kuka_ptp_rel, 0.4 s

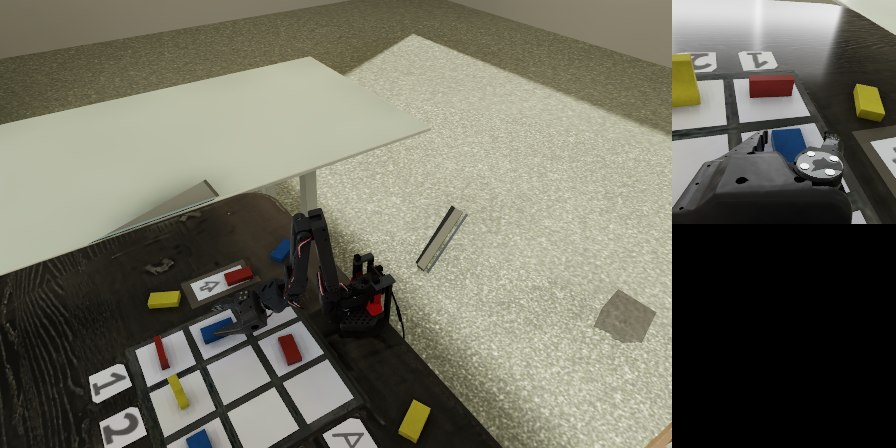R joints 15 7 74 -58 -78, 228 -69 41, 88 -24 -42, -20 -97 12, 45. Camera 278 481 703, -36 -68 -64, -88 47 0

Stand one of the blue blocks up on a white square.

PTP_REL {A1 0.88, A2 3.64, A3 0.19, A4 -3.62, A5 0.50}
GRIP(46.2)
